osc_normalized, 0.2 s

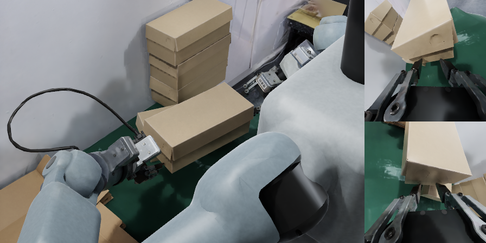R 334 -186 138, 47 54 -70, 87 -15 47, 40. L 375 66 137, 18 -82 -55, -87 13 -48, 45. Camera -171 561 888, 51 -55 -66, -73 -68 0

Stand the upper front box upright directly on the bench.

[-0.084, 0.058, -0.036, -0.001, 0.004, 0.090, 0.21, -0.168, 0.068, -0.038, 0.006, 0.000, 0.093, 0.13]
